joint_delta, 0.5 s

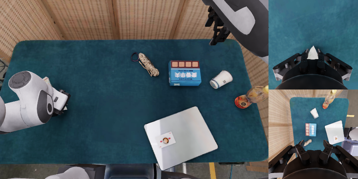R joints -22 -1 22 -106 0 105 40, 560 -243 391, 0 0 -100, -99 -10 0, 74. L joints 3 -1 17 -165 0 165 79, 332 368 67, 1 0 -100, -97 26 -1, 34. Camera 133 -20 868, 37 5 -93, 9 -100 -2

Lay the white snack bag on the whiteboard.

R500500500500500500500501 L500475502485523483474467
